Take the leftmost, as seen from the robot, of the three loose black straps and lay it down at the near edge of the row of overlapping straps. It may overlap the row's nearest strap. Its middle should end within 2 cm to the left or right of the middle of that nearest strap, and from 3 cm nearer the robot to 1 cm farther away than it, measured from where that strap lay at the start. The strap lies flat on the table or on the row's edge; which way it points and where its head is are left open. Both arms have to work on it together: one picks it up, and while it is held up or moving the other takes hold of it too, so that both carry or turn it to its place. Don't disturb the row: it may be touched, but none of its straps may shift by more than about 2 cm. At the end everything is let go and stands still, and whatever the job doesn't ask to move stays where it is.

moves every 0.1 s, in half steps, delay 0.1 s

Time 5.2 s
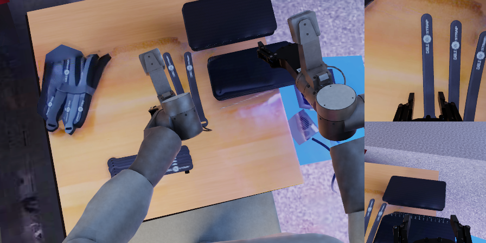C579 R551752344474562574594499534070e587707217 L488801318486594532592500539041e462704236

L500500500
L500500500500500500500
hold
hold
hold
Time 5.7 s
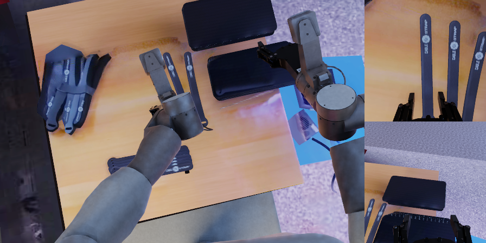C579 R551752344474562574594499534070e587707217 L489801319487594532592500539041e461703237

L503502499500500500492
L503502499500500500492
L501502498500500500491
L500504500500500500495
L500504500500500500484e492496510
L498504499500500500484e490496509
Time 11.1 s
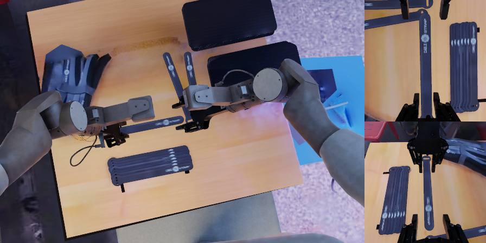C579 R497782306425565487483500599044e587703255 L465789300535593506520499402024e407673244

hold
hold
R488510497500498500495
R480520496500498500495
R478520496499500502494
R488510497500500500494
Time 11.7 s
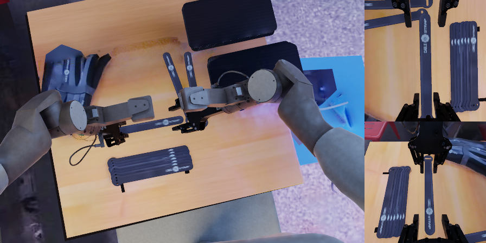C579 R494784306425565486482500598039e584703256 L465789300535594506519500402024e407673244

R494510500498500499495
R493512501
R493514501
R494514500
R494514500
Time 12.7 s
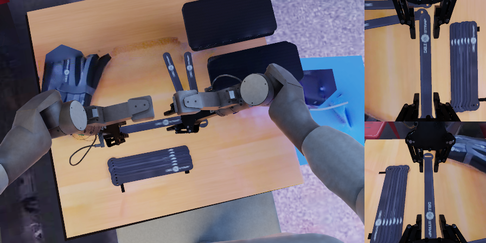C579 R492790305425564486482500598029e579703258 L465789300535594506519500402024e407673244

R500500500500500500494
R500500500500500500494
R500500500500500500494
R500500500500500500494
R500500500500500500494
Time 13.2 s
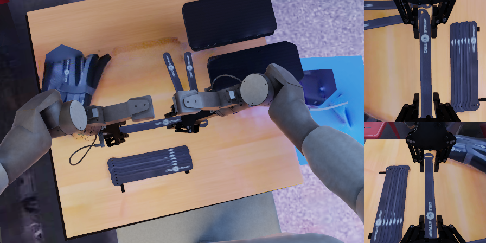C579 R492790305425564486482500598020e579703258 L465788300535594506519500402024e407673244

R500500500500500500495
R500500500500500500495
R500500500500500500507
hold
hold
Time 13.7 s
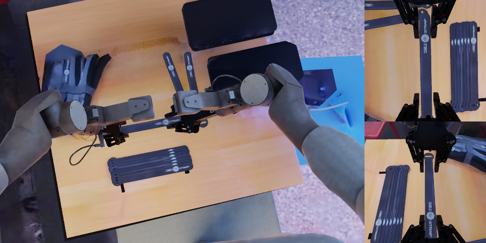C579 R492790305425564486482500598020e579703258 L465788300535594506519500402024e407673244

hold
R505502476 L505502476
R510504452503500499500 L510504452502500501490
R514508432503500499500 L515510431503500499490
R515512424504500500500 L516512422503500499490
R513510434 L513512434
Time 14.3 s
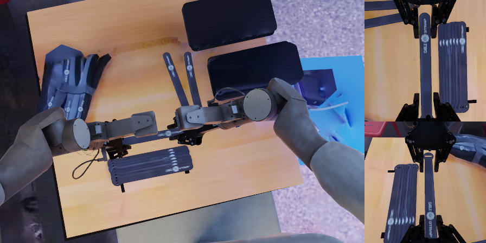C579 R494790297425565488482498598020e585704251 L467789292535593509519502402024e404673239

R513514436503498499500 L513516434503500499490
R513516441505498498500 L512516438
R512516438 L513518436503498499490
R509510462 L509510462e496512473
R506512474503500499500 L505514472
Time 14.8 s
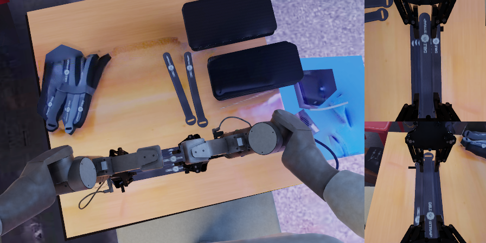C579 R497794282426566489481495598020e592705241 L470793277535593512520506402024e401674232

R504516480 L504518478503500499490
R505518476504500500500 L506520474
R504514480 L504516478503500499490
R504512484 L505514483
R503510486 L504510484
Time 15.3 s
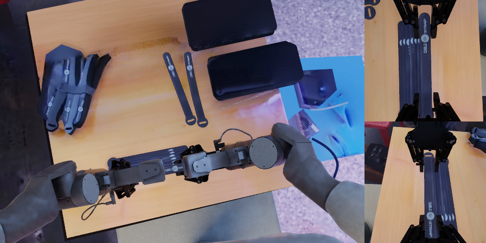C579 R497797278426567491481492598020e593706237 L471797273535592515520508402024e402677228

R502508490502500501500 L503508488
R502508490 L503508488503500499490
R504508491 L503510488
R503508488503500499500 L503510486
R502506494 L501506492
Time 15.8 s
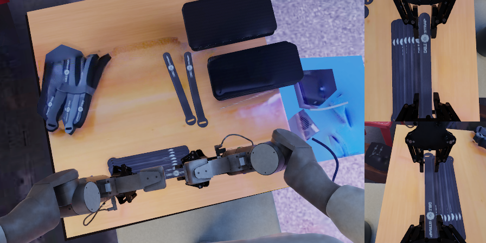C579 R498799275426567492481491598020e593706236 L471799270536592516520509402024e402678227

R501504496 L502504494
hold
hold
hold
R500500500500500500514 L501500498500500500514
R500500500500500500513 L501500498500500500513
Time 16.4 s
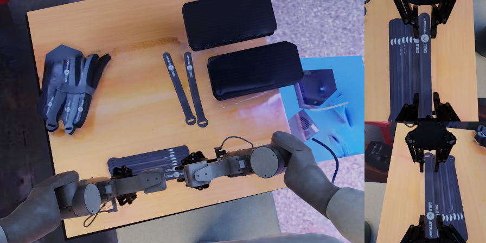C579 R498799275426567493481490598021e593706236 L471799269536592516520509402025e402678227

R500500500500500500509 L500500500500500500509
hold
hold
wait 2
R504478500 L496478500
R508456501 L492456499
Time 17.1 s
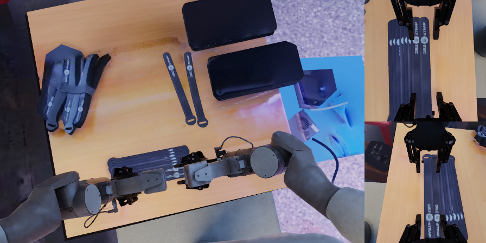C579 R498799275426567493481490598032e595705235 L472799269536592516520509402035e401677226

R524432505500500500519 L472432500500500500518
R538420507500500500519 L458420498502500501518
R556422510500500500530 L441420498502498501528
R566428511500500500521 L434424493500498500519
R545460507500500500512 L455456499502498501511
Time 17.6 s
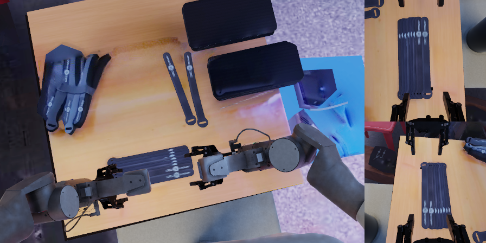C579 R507782276426567492481490598062e606701232 L463782267537592515519508402063e393666220

R516488502 L483484504
R501498496
hold
hold
hold
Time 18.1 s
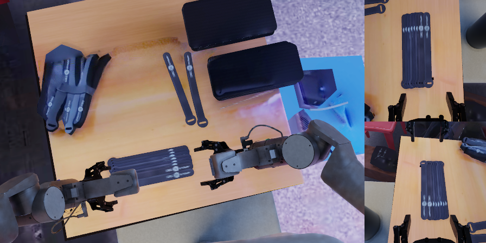C579 R510778277426567492481490598069e611698232 L459778267536592516520509402069e391661217

hold
hold
hold
hold
hold
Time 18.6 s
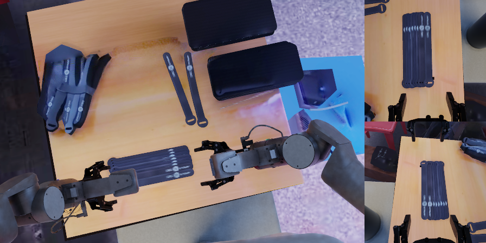C579 R511778277426567492481490598069e611698231 L459778267536592516520509402069e391661216

hold
hold
hold
hold
hold
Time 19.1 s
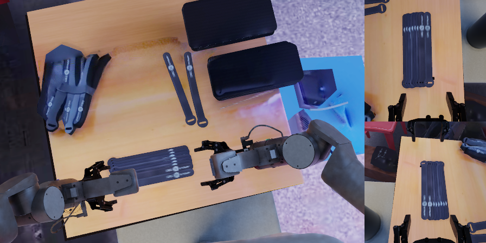C579 R511778277426567492481490598069e611698231 L459778267536592516520509402069e391661216

done
